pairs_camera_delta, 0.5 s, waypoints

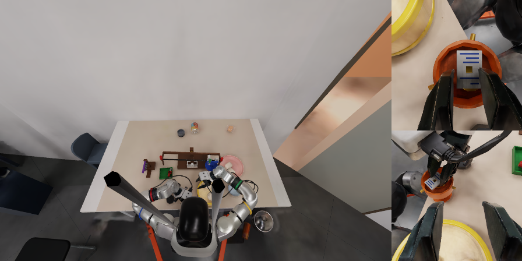R 14 330 904, -75 57 33, -30 -75 60, 38. L -56 441 926, 45 73 51, -45 68 -58, 23. Camera 1077, 0 -63 -78

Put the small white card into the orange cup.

R: position x=+0 y=+0 z=+0 rotation rx=+0.0 ry=+0.0 rz=+0.0 grip=-1 | L: position x=+1 y=+5 z=+7 rotation rx=+0.1 ry=+0.0 rz=+0.0 grip=+15
